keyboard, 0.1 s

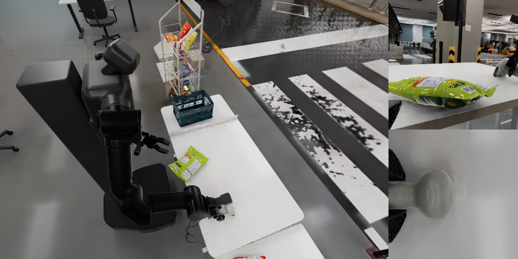R 149 1105 321, 45 88 11, 24 0 -97, 37. L -172 1030 712, 95 16 -28, -18 98 -2, 80. Camera 1139, 0 76 65, 100 0 0

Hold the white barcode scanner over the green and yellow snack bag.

R> x37 L> r9 w9 k1 j1
